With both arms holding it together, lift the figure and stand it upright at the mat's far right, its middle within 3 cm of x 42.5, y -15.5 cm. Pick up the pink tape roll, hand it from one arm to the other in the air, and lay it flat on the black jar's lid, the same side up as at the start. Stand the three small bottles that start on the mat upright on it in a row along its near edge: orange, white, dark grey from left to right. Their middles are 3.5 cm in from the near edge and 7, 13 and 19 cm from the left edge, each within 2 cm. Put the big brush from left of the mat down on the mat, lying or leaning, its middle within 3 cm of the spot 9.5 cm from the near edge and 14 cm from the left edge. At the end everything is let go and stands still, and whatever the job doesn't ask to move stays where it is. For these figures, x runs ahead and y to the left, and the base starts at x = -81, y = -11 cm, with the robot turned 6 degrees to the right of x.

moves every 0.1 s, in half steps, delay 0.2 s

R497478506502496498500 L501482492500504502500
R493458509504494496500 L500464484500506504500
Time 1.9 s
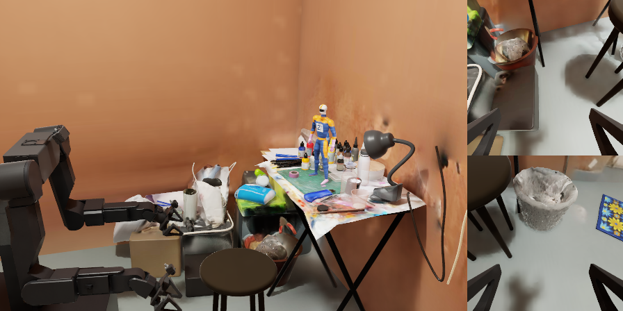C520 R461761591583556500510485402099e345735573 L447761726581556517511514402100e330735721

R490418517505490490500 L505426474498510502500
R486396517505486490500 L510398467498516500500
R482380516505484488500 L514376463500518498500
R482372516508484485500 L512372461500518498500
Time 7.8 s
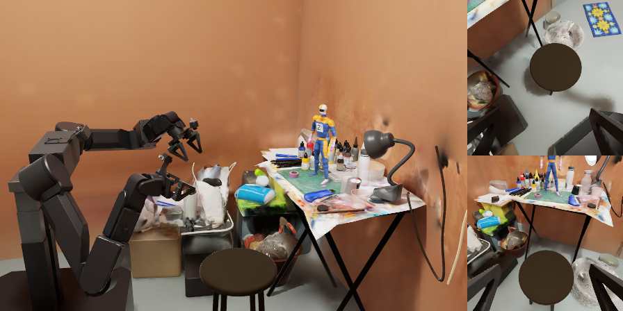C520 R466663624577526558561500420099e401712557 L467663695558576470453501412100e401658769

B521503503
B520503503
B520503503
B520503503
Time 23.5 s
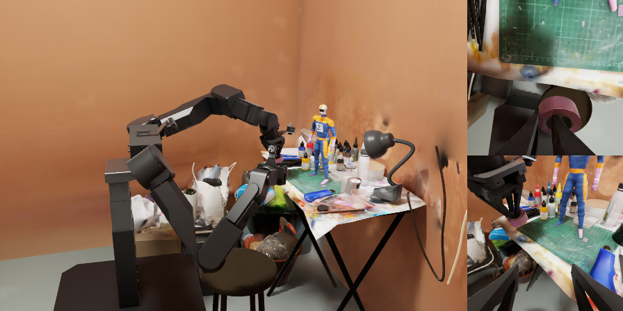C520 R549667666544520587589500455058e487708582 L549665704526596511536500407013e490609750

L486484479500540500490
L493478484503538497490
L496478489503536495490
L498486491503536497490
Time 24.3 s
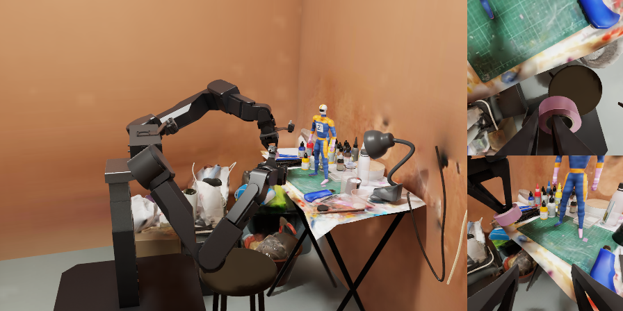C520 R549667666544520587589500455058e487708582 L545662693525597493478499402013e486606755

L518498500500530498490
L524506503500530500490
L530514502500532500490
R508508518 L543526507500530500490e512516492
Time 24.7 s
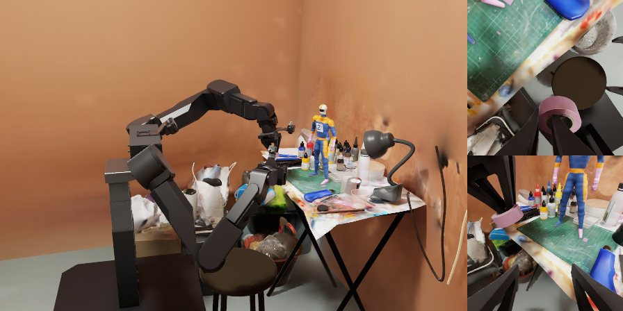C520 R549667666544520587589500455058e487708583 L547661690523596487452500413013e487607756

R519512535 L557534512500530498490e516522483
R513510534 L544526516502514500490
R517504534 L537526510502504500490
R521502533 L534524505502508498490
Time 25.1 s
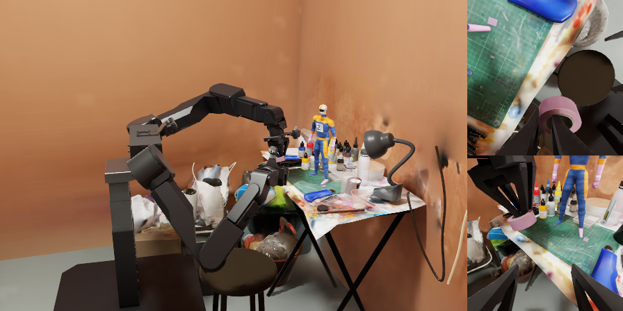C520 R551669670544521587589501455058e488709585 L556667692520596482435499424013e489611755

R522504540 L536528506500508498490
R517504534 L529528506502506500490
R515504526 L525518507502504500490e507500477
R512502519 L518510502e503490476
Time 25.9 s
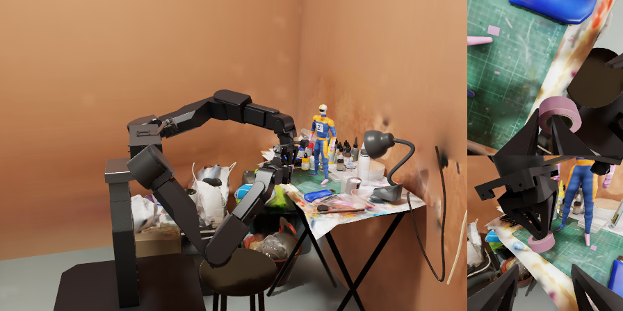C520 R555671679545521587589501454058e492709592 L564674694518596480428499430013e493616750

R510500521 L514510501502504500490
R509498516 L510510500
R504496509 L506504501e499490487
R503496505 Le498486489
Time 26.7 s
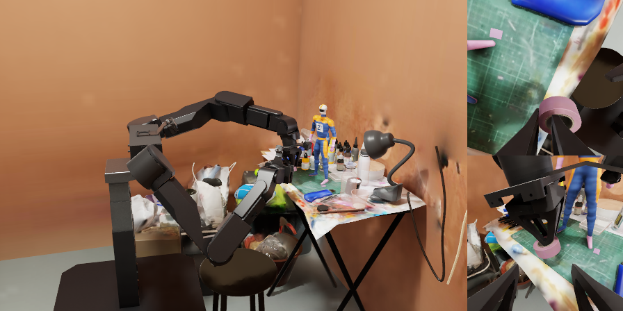C520 R557671681544521587589501454058e493709594 L566677694516597480427498432013e494617748

R501500504
hold
hold
hold
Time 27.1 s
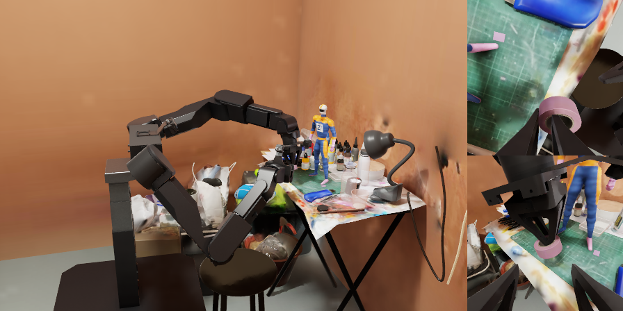C520 R557671682544520587589501455058e494709595 L566675694517597480426499432013e494616747

hold
R509506514
R518508529
R521510537
R518510530
R516510522
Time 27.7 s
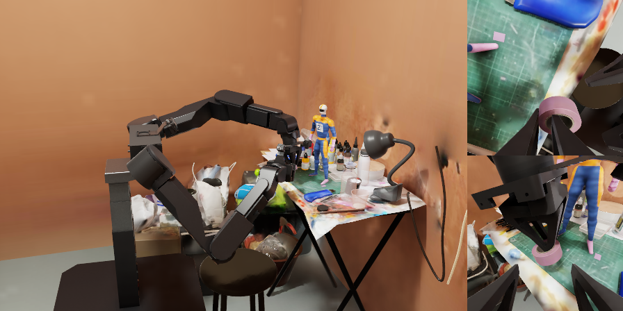C520 R559671685545520587589500454058e496709597 L566675694517597480426500432013e494616747

R513510517
R508506512
R506506510
R508504510
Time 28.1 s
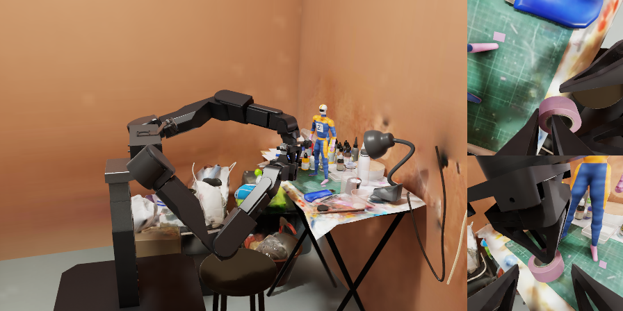C520 R562673690544520587589501454058e498708601 L566675694517597480426500432013e494616747

R508504512
R507506514
R506506511
R503504505498500500473
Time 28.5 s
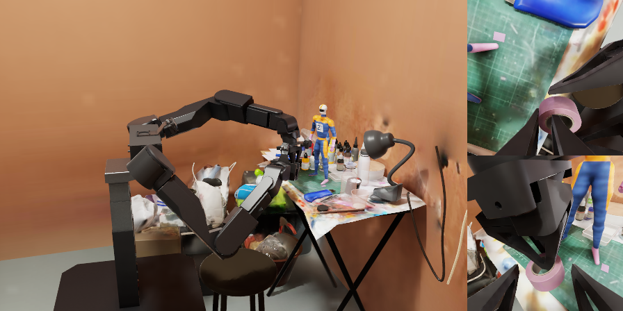C520 R563673692545520587589500454058e499708603 L566675694517597480426500432013e494616747

R502502500498500500473
R500502500500500500484
R500502500500500500489
R498502500500500500489
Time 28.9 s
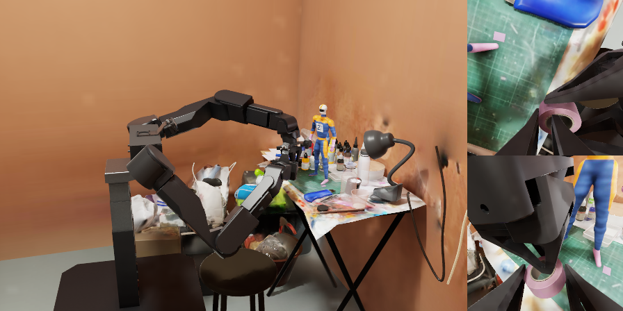C520 R564673693545521587589500454043e499707604 L566675694517597481426500432013e494616747

R498502500500498500489
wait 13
L498504500500502500514
L498504500500502500512
L500504500500500500510
R502504498
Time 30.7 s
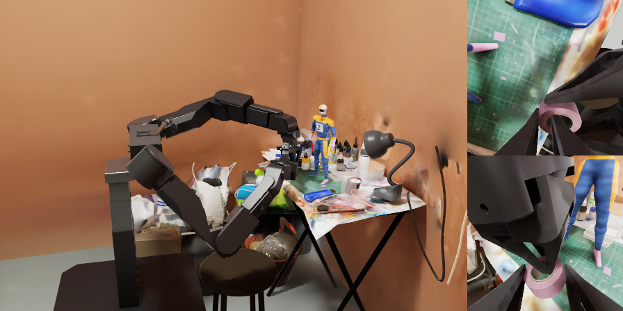C520 R564673693544521588589500455043e499707603 L567675694518597481427500432022e494616747

R502502500 L498504500
hold
L495486503
L492470507500500498500
L489460520493494492500
L488460536486486487500
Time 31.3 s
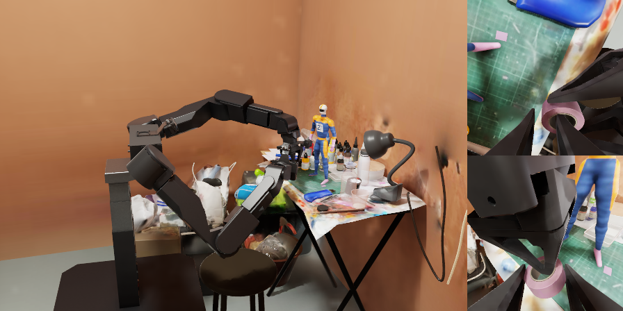C520 R564673693544521587589500455043e499707603 L566674694518597481426501433023e493614749

L486464556481480482500
L482466557482478480500
R511502496500508500490 L484464544483482476506
R520500494500516500490 L494464536484486472506
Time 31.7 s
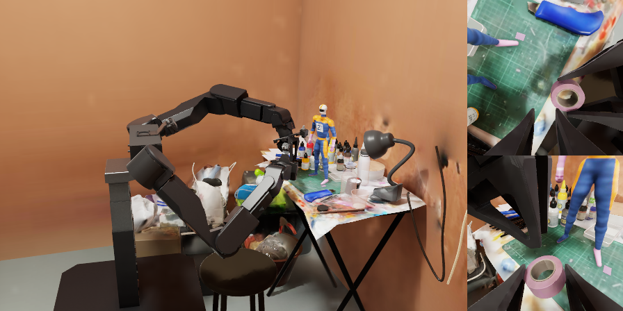C520 R564673693544521587589500455043e499707603 L565667701531592475435501424023e488611758

R526498493502524500490 L501468531484486470509
R530496494502530498490 L507470532484484470506
R534494493502532498490 L510470531486484470509
R537498490502534498490 L514472530486484470506
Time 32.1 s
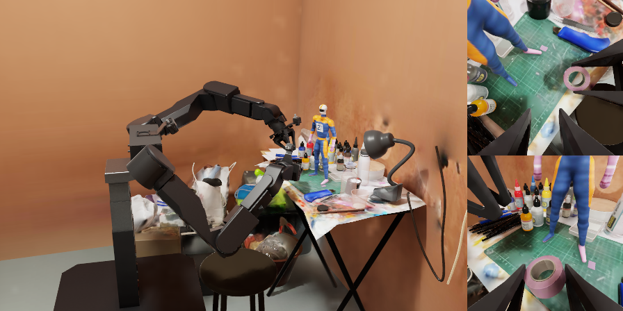C520 R570674691557522579581500442043e500708606 L566661708552579469445504416032e481610770

R537498490502536500490 L514474528484486470509e483532541
R536498493502536500490 L514478530484486470506e487540540
R538498496502534500490 L514486530481484473509
R540500496502534500490 L514484530486484472507
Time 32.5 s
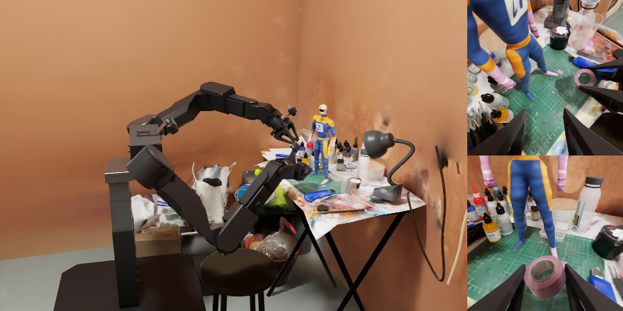C520 R581672686579521557558499419043e500709614 L571652713575558469458506410044e477614778

R546502494500536500490 L514476528486484470510
R546504498500534502490 L514478530484484472507
R546506498499534504490 L516482532486486472510
R548504496500536502490 L514486532487486475507
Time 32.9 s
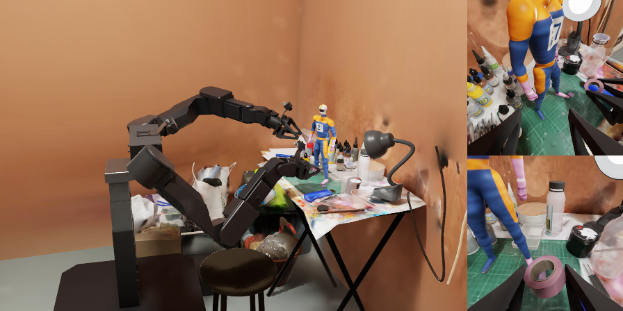C520 R589671683592520533534500406043e502708623 L574647718589536473470504405055e476619782

R552508495500536502490 L511492527489488483500
R556512498499534504490 L506496518492492490500
R562514495499536506490 L503498515495496493500e498524510
R569512492499536506490 L502500511e498518508
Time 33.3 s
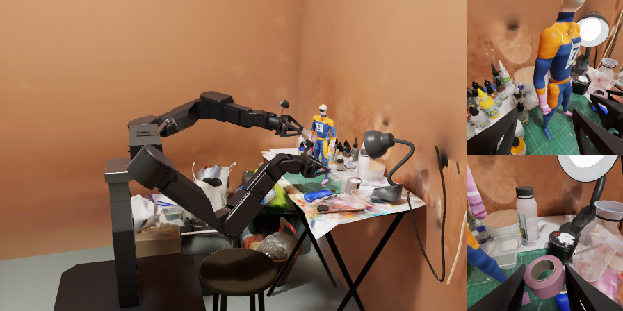C520 R599670680598519507507501400043e506702633 L577644722595522478477501403061e476624784

R575516496498532508490 L499506512
R572520489498528508490 L501504513
R560524488498522510490e532430530 L501504513
R539526492498514510490e524448513 L501504513
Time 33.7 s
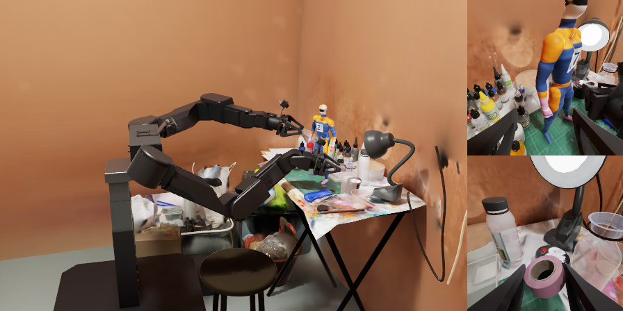C520 R613668678597519485484501401043e511692643 L577643722595520478477501403061e476626784

R532522495493510505490 L500504510
R528520494497510503490 L501504506
R524524501501508506490
R520518502501508504490
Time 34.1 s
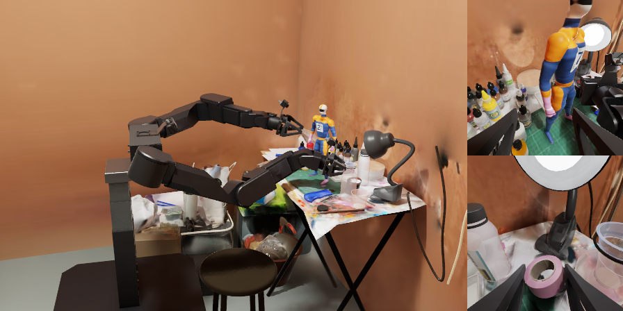C520 R620670676595520476475500403043e515681648 L577644723596520478478501403061e476626785

R515518499501506506490
R508524500501502506490
R504524499
R502528500e505492497
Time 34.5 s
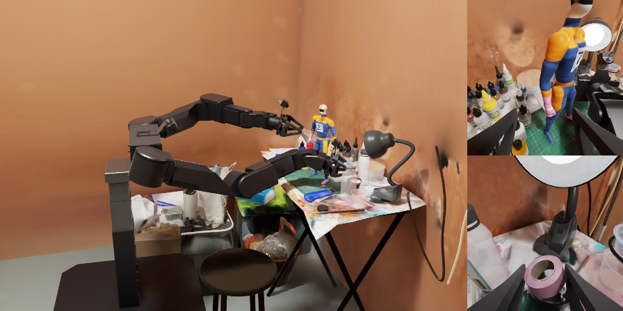C520 R623671676594521472472500404043e517675651 L577644723596520478478500403061e476626785

R502530502e504492499
R505510495492502498490
R505508485
R502506490
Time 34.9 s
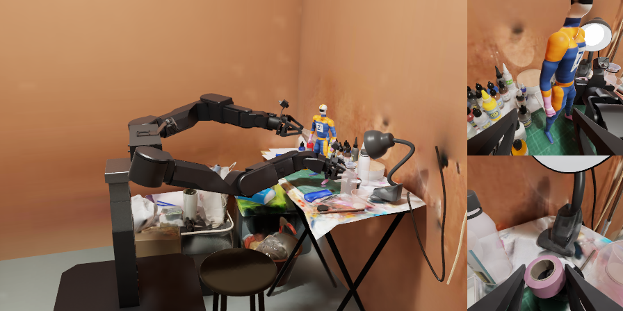C520 R623675678594522473472501404043e517674651 L577644723596520478478500403061e476626785

R501506494
R501506494
R501506494
R501506494
R501506494
R501506496
R501506496
R501506496
R501504496
R501504496
R501504496
R501504496
R501504496
R501504496
R500506498
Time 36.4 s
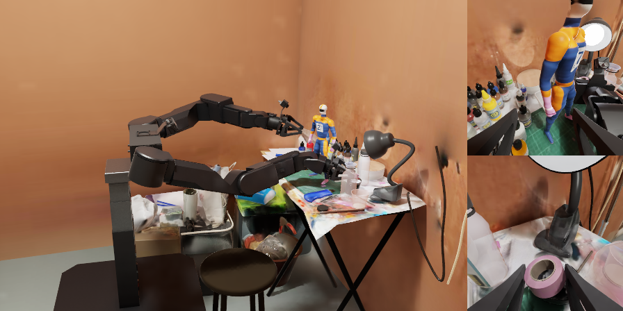C520 R623675677593522472471501404043e517674651 L577644723596520478478500403061e476626785

R500504500
R500504500
R500504500
R500504500
R500504500
R500504500500500502514
R500504500500500502507
hold
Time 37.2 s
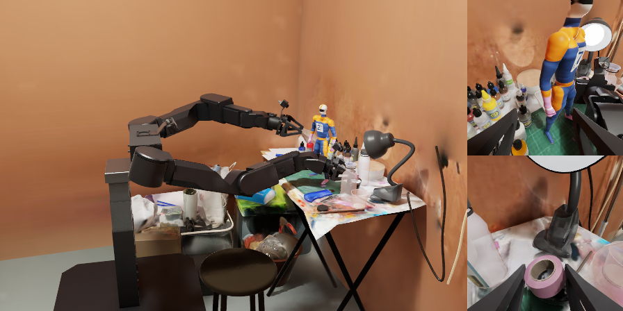C520 R623675676593522472471501404044e517674651 L577644723596520478478500403061e476626785

R499494504
R499494506
R499494506
R479488512
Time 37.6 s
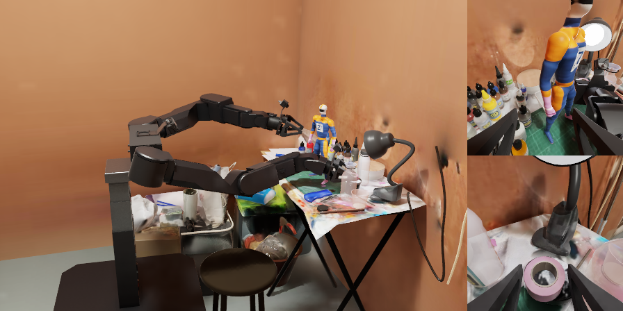C520 R623677676593524471471500404050e517675650 L577644723596520478478500403061e476626785

R459480518
R444470525499492494495
R436476523499488496495
R435470517502486492500
R437460515502474492486
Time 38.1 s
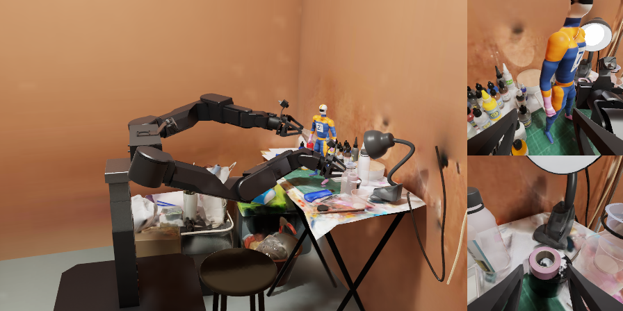C520 R614673678593526473473498404045e516681646 L577644723596520478478500403061e476626785

R438458513502462492486e496540413
R448458505502460492493e499528410
R458456505500460492500
R465462519503458495500
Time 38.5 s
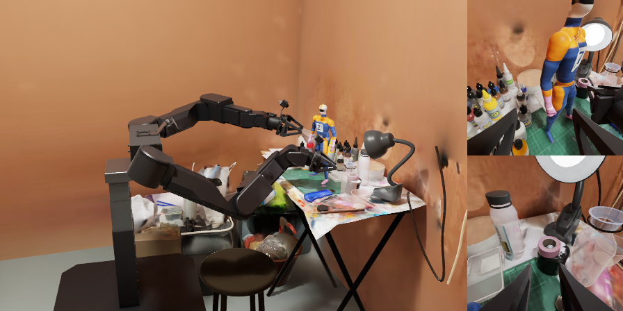C520 R604666680597524493494498400031e514689634 L577644723596520478478500402061e476626785

R471468520503458497500
R480470508502462498500
R485470503502464498500
R486468509503464497500
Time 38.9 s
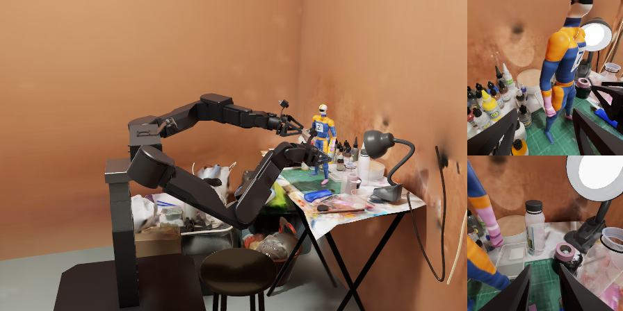C520 R599660684594523523524499403031e514690622 L577644723596520478478500403061e476626785

R486464509501462496500
R490458510501462496500 L513504497500498500500
R495450505503466497500 L524508493
R504456511502464498500 L533512489500496502500
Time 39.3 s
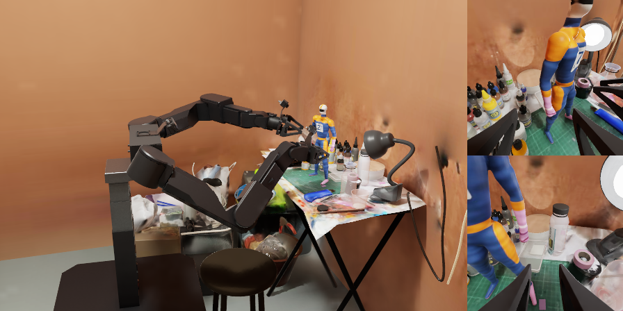C520 R595655688583523550551499414031e515687615 L577644723596520478478500402061e477626784

R514468513500466498500 L536514483
R521488496500484502500 L524508485
R524492495501490504500 L520508494500498500500
R517492508502484502500 L520508494
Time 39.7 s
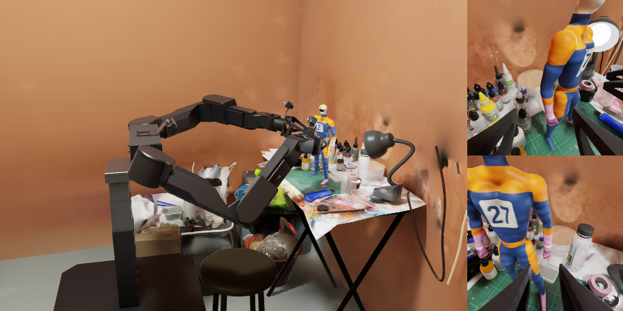C520 R595647691570521568570499428031e517681611 L582645722596521480480500402061e479627781

R519488508500486500500 L521510488502498500500
R517488506500488502500 L517508485
R515496505500492502500 L517506487
R516498503500496502500 L516508491500498498500
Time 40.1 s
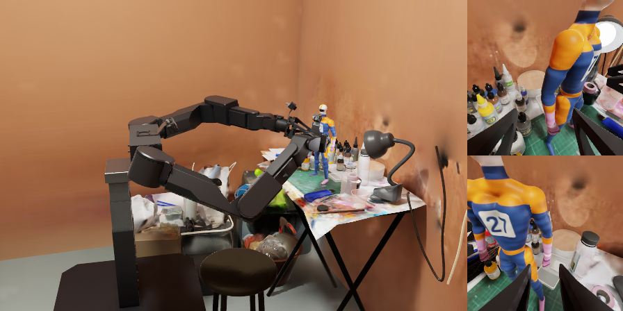C520 R597645693562521576578499437031e519676611 L585646721596521482481500402061e481628779

R510500508500494502500 L518510492
R510496510502492502500 L517512487
R507498508 L512508490
R502502509 L508504493
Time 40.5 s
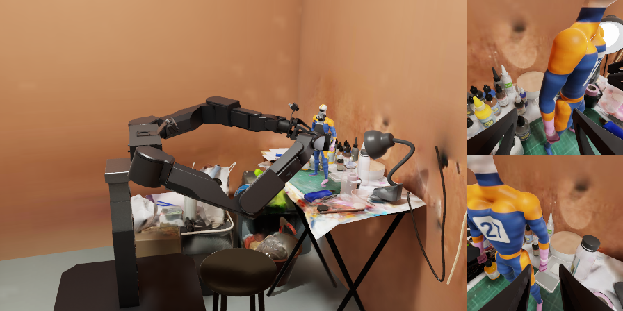C520 R600644693559521578580499440031e520673611 L588647721596520483482499402061e483628777

R497504512 L503506495
R497504512 L504504493
R497504512 L502504492
R496502511 L502506492
